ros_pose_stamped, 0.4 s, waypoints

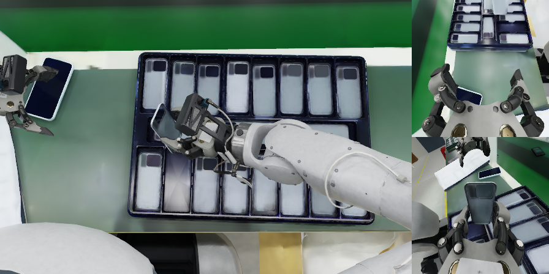R 315 -103 165, 25 91 -32, 92 -33 -22, 52. L 371 137 154, 0 -85 -53, -100 0 1, 119. Camera 151 -196 900, 19 3 -98, 0 -100 -3
right_pose: {position: {x: 0.3150, y: -0.1028, z: 0.1655}, orientation: {x: -0.699, y: -0.415, z: -0.419, w: 0.403}}
right_gripper: {position: 0.0520}
left_pose: {position: {x: 0.3710, y: 0.1374, z: 0.1536}, orientation: {x: 0.621, y: -0.618, z: 0.340, w: 0.342}}
left_gripper: {position: 0.1194}

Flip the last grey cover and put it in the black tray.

right_pose: {position: {x: 0.2912, y: -0.1046, z: 0.1526}, orientation: {x: -0.782, y: -0.357, z: -0.367, w: 0.355}}
right_gripper: {position: 0.0410}
left_pose: {position: {x: 0.3725, y: 0.1861, z: 0.1533}, orientation: {x: 0.659, y: -0.658, z: 0.256, w: 0.259}}
left_gripper: {position: 0.1206}
